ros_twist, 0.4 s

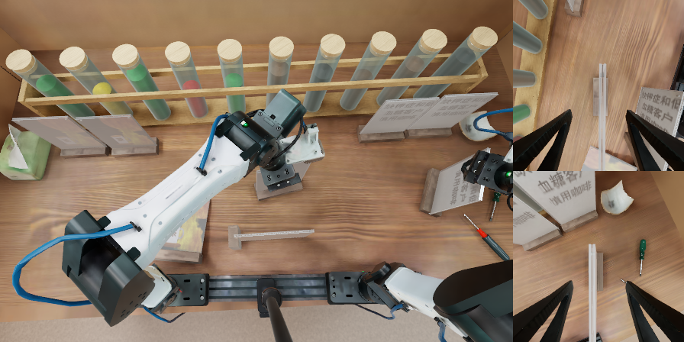R 244 -486 179, 38 -18 -91, -39 -92 2, 71. L 268 -42 179, 10 -37 -92, -97 -24 -1, 72. Camera 62 27 786, 31 -1 -95, -2 -100 0

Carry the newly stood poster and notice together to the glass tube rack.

right_twist: {linear: {x: 0.000, y: -0.002, z: 0.002}, angular: {x: 0.00, y: 0.00, z: 0.00}}
right_gripper: {position: 0.030}
left_twist: {linear: {x: 0.000, y: 0.001, z: 0.001}, angular: {x: 0.00, y: 0.00, z: 0.00}}
left_gripper: {position: 0.029}
